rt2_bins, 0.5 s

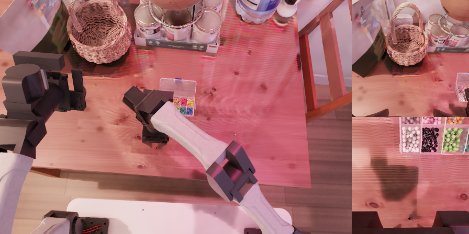R 266 80 31, 0 0 -100, -2 -100 0, 26. L 343 296 257, 78 -2 -62, -2 -100 0, 74. Camera 72 13 933, 31 1 -95, 6 -100 1

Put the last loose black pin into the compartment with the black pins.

0 128 128 127 128 128 128 169 128 128 128 128 128 128 0
